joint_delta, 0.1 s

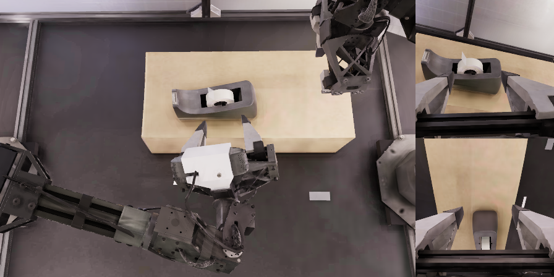R joints -28 -10 6 0 93 149, 139 -186 279, 0 2 -100, -100 -6 0, 60. L joints -16 33 -24 67 100 -119, 54 -28 251, 93 -2 -36, 7 -97 23, 58. Camera -135 -5 815, 28 1 -96, -1 -100 -1

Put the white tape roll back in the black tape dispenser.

R500500500500500500501 L501503489496501508500
